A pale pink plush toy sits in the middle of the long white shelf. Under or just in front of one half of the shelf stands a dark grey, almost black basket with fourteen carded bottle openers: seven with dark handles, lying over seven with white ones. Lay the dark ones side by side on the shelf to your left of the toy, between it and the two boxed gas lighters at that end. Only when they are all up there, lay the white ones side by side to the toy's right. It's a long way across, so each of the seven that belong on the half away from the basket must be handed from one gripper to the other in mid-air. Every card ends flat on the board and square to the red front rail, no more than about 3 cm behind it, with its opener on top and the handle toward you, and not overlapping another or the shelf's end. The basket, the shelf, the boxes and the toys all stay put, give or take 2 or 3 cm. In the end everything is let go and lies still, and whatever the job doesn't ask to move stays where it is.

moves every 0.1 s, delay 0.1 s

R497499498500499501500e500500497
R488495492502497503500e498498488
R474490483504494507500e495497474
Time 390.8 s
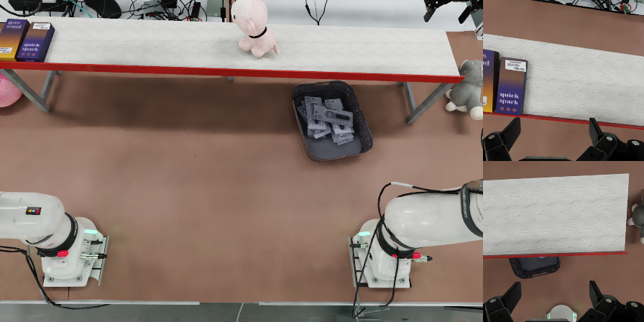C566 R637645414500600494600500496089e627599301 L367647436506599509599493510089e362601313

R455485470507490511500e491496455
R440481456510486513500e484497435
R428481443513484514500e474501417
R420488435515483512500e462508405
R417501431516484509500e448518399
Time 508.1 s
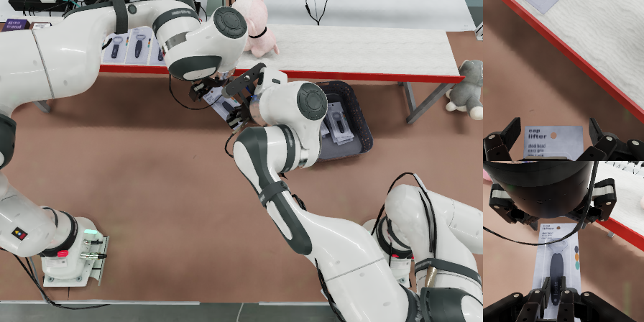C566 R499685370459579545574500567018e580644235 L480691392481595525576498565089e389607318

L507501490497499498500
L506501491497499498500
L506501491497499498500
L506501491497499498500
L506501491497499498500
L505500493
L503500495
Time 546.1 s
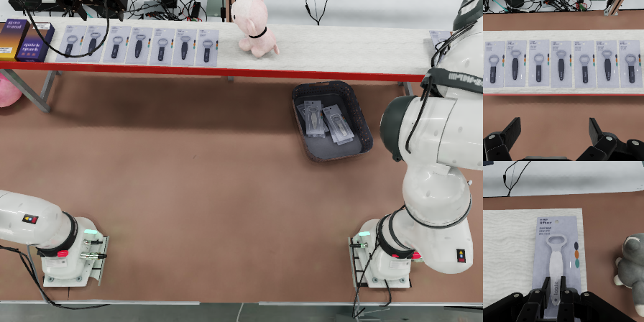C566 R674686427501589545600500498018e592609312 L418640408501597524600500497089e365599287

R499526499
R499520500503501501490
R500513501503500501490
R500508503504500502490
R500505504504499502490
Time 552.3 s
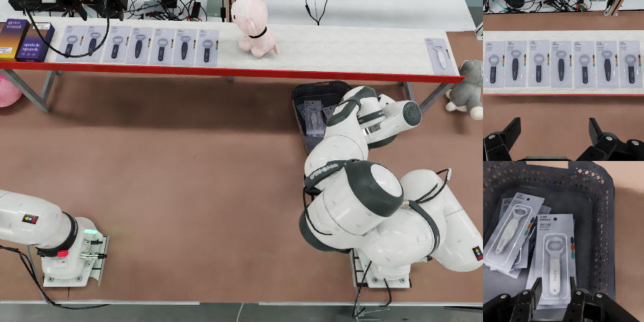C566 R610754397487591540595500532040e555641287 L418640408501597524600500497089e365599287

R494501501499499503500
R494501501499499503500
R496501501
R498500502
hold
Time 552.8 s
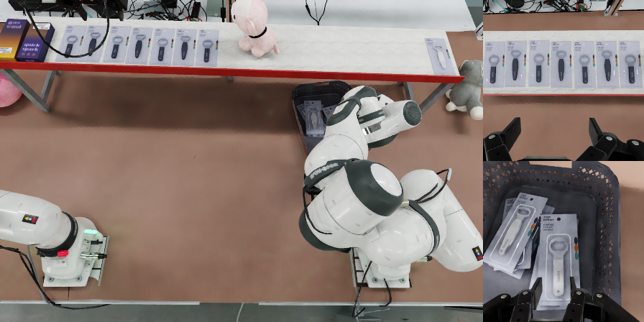C566 R608755397485591539595502533040e555641287 L418640408501597524600500497089e365599287

hold
hold
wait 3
R499506503
R498513506500500498500
R498520507
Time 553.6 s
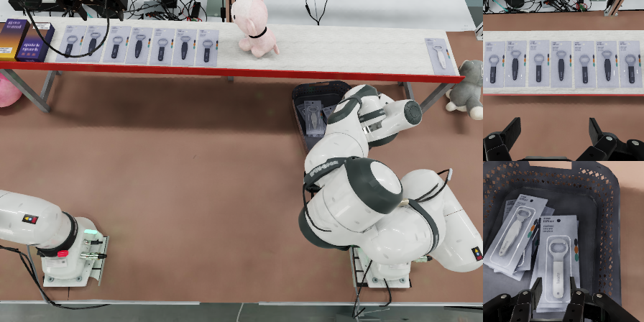C566 R608755398484590539594503533040e555642289 L418640408501597524600500497089e365599287

R500525506
R504520505500501497500
R507512505500501496500
R509505504501501496500
R508502504501501496500
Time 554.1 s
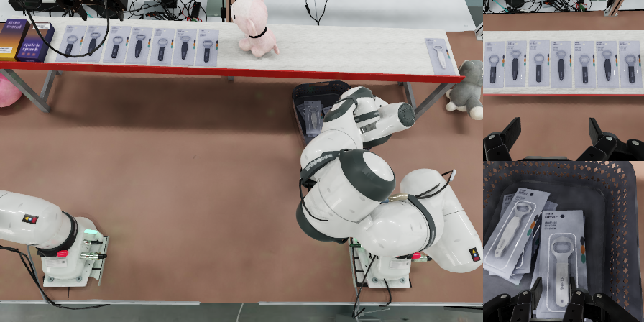C566 R606761399482591538594504533040e554643293 L418640408501597524600500497089e365599287

R507502503501501496500
R507502502501501496500
R507502502501501496460
R506502502500501496460
R504501501500501497461
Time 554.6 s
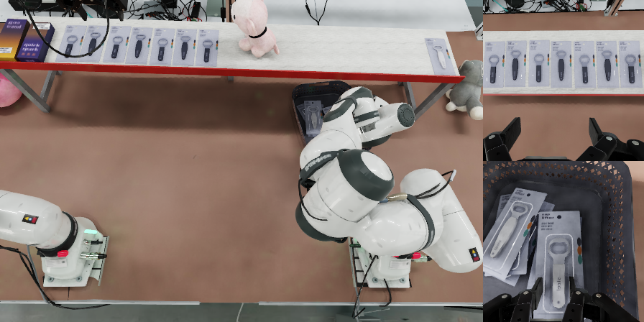C566 R608761400485591540594501533021e553644293 L418640408501597524600500497089e365599287

R501503499499500499477
R500503497499501499483
R499503496499501500483
R500496493499503499483
R501489490500506498490
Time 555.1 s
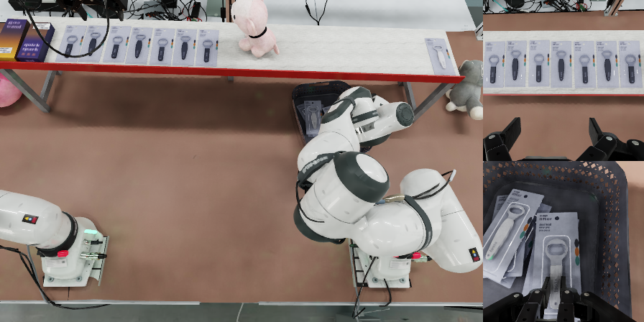C566 R608761400486591540594500533018e553645290 L418640408501597524600500497089e365599287

R502476482500510495490
R502463475499512493490
R502445472496514491490
R501431472493516491490
R508426473490514495490
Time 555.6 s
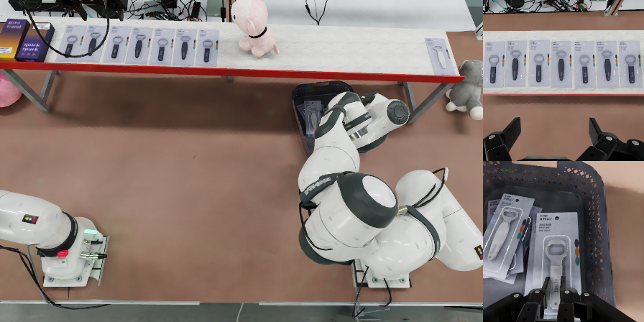C566 R609748396504592539598489518018e556643278 L418640408501597524600500497089e365599287

R516426474488511499490
R528432470487508503490
R537436466486507506490
R540439462489507506490
R539440459491507505490
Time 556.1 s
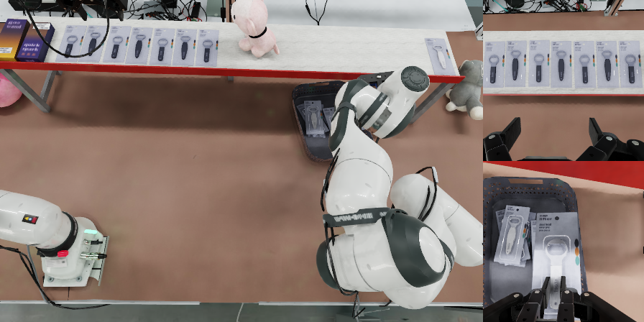C566 R615721389506596527599491509018e563638262 L418640408501597524600500497089e365599287

R536441456494507504490
R534441454496507504490
R533439459501506504490
R533437464506506503490
R534440483509505503490
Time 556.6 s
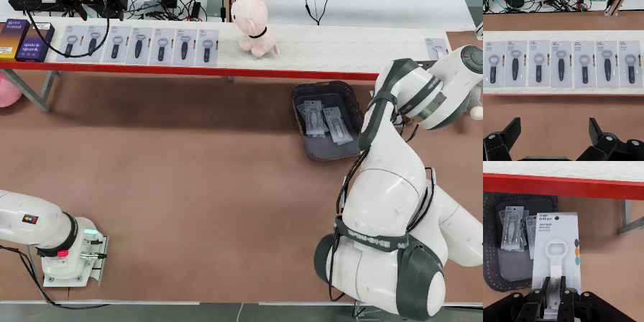C566 R626696378503596528600496502018e562642258 L418640408501597524600500497089e365599287

R535445499511504502490
R534463514507503502490
R535478524
R535491532
R533500539497500502490
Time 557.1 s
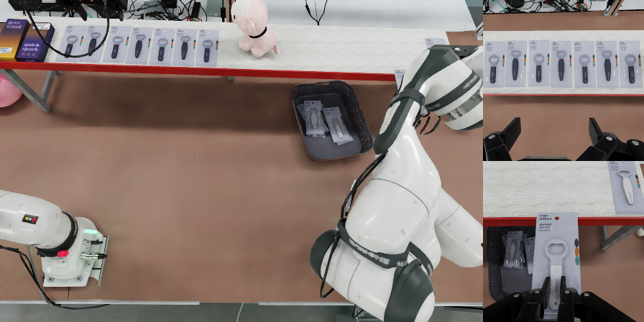C566 R633680381506591541600495496018e561643260 L418640408501597524600500497089e365599287

R531505545497499504490
R529507547497498505490
R528507547498498506490
R528506546498498506490
R528506546499498506490
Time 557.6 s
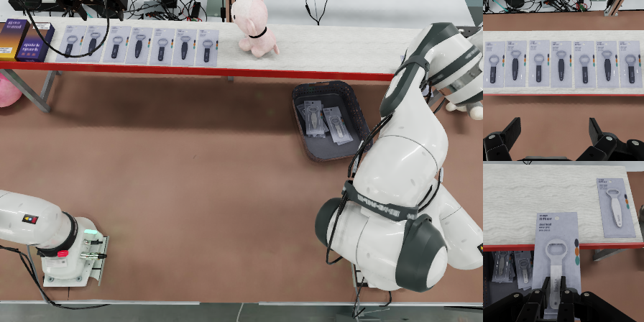C566 R640680397508591540600494495018e564631274 L418640408501597524600500497089e365599287

R529506546499498506490
R529506546499498506490
R530506546499498506490
R525505534500497506490
R525506531500497506490
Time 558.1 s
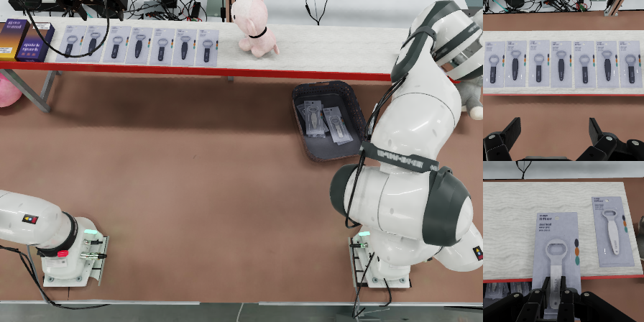C566 R645681412507592539600495495018e570622287 L418640408501597524600500497089e365599287

R524506528501497506490
R524506527501498505490
R521505521501498505490
R521506518501498505490
R521506515501499504490
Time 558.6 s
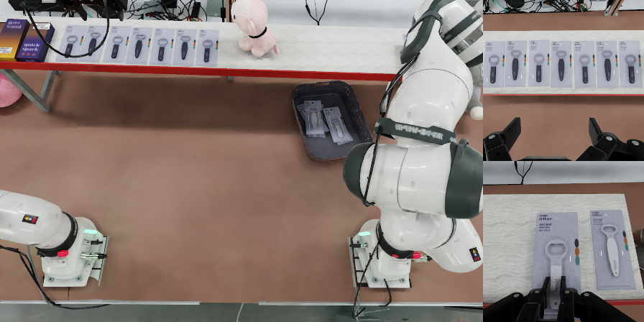C566 R647682419505592539600496496018e575617295 L418640408501597524600500497089e365599287

R521507514501499504490
R521507513501499504490e530480515
R521506512501499505490e531480514
R521506512501499505490
R521506511500499505490
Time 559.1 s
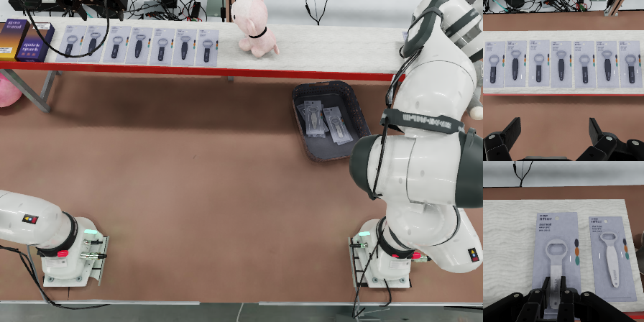C566 R649684423505591540600496496018e578615298 L418640408501597524600500497089e365599287

R521506510500499504490
R520505507500499504490
R519503504500499503490
R519503502500499503490
R519502501500499503490
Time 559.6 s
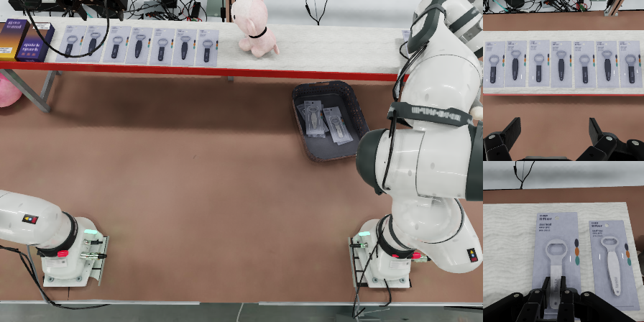C566 R649685426504591541600497497018e581613300 L418640408501597524600500497089e365599287

R519502501500499503490
R517503500499499503490
R512503500499499503490
R506503499499499503490
R501502499
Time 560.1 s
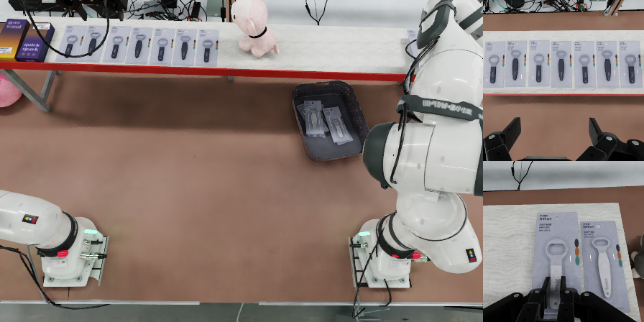C566 R654685426502591541600499497018e584611302 L418640408501597524600500497089e365599287

R498501499
R497500499
R496499498
R496500498
R497500498
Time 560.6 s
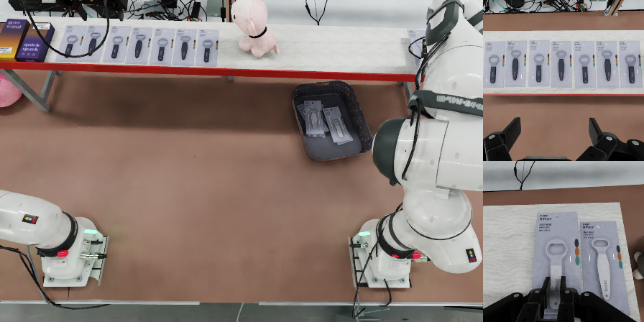C566 R654685427500591541600501498018e587610302 L418640408501597524600500497089e365599287

R500500497
R502500497
R503500497
R502500497
R502500497
R501501497
R501501497
R500502498
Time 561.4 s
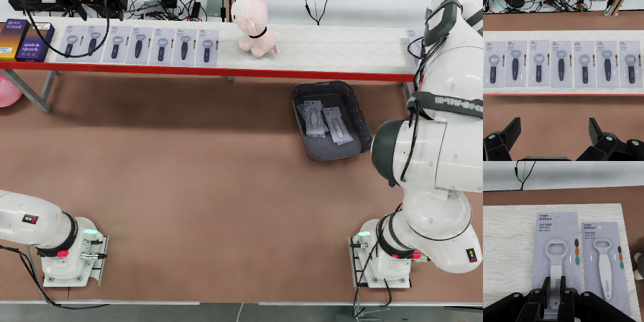C566 R654685426501591541600500498018e586610302 L418640408501597524600500497089e365599287

R500501499
hold
hold
hold
hold
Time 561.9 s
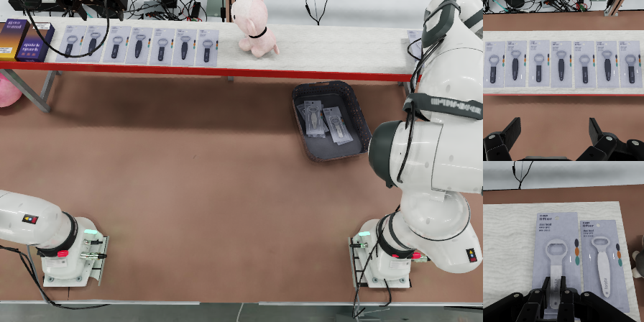C566 R654685426502592540600500497018e585611302 L418640408501597524600500497089e365599287

R499509501501499501490
R499517501502499502490
R499522502
R497524504502499502490
R496518506503498503490
R495512508503497503490
R496507509503497503490
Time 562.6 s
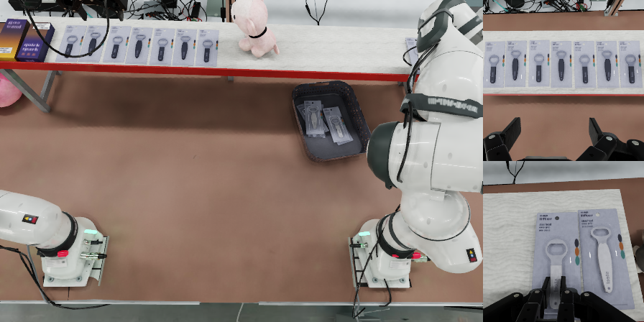C566 R655692424504592539600498495018e585611302 L418640408501597524600500497089e365599287

R496504509503496503490
R495504509503496503490
R496504509503496504490
R496504509503496504490
R496504509503496504490
R496504510503496503523
R496503508503497503523
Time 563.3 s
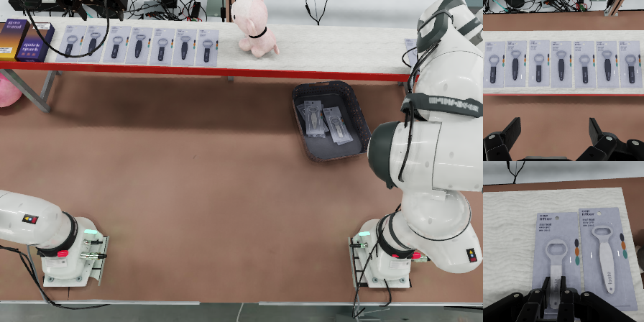C566 R655693424502591540600499496018e586610302 L418640408501597524600500497089e365599287

R497502506502498502523
R498501504501499501514
R499492501
R498484499
R491477490
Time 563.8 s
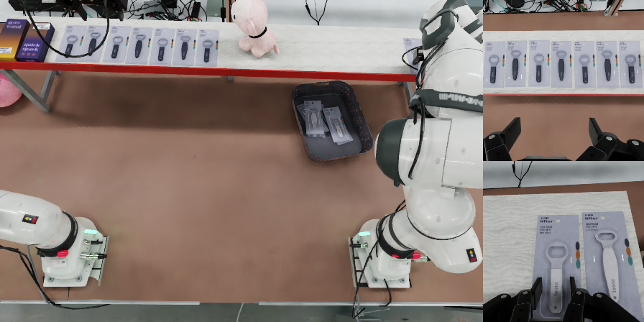C566 R654693426500591542600501498040e587609301 L418640408501597524600500497089e365599287

R483472480
R475473469
R471476462
R468483456499502497500
R467489452499504496500
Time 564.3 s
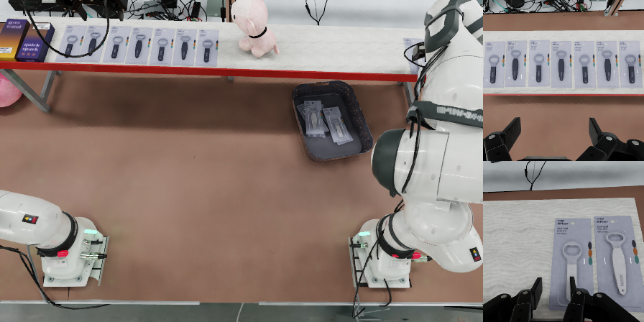C566 R647686421495590543600504502040e583611294 L418640408501597524600500497089e365599287

R467494451500505496500
R467497452500506496500
R468503454501507496500
R468508457501508496500
R469515461501508496500
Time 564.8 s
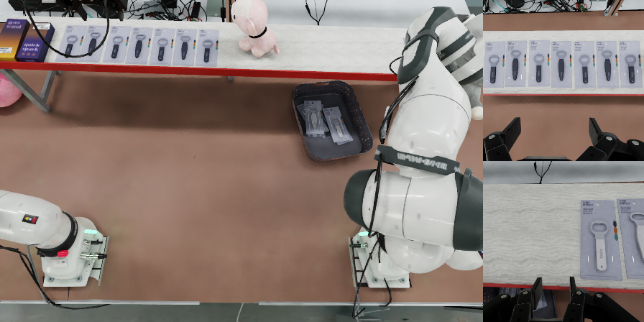C566 R633686410498590544600502501040e572621279 L418640408501597524600500497089e365599287

R470520465501508495500
R471525471501508495500
R473528476502508494500
R477528480502509494500
R479529482503509494500
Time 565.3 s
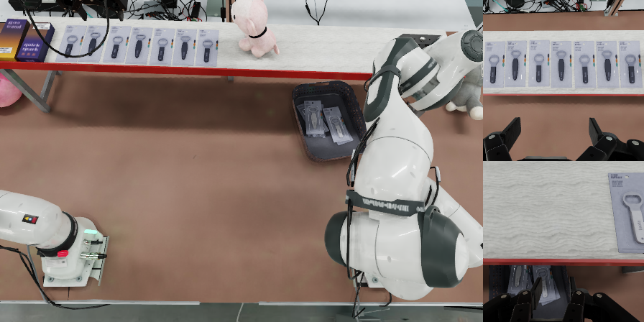C566 R618698402502590544600499498040e566632266 L418640408501597524600500497089e365599287

R480528484503508494500
R481528485504508494500
R481528487504507495500e488543470
R482528488504507495500e489543472
R484528489504507495500
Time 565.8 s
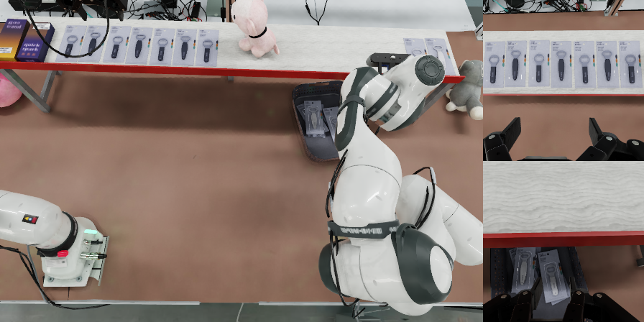C566 R607710399505589545600496496040e564640258 L418640408501597524600500497089e365599287

R485528490504507495500
R485528491504506495500
R485528492504505496500
R485528493504505496500
R486529495504504496500
